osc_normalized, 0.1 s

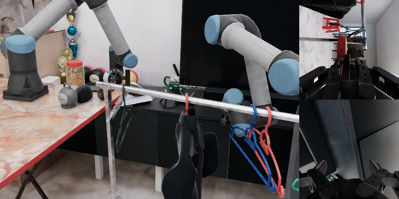R 355 -259 610, 82 12 -55, -56 25 -79, 84. L 233 276 738, -95 -30 0, 1 -1 100, 26. Camera -1286 -336 1213, 91 26 -32, 27 -96 0

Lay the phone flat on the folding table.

[0.000, 0.000, 0.000, 0.000, 0.000, 0.000, -0.99, 0.006, 0.002, -0.004, 0.000, 0.000, 0.000, 0.39]
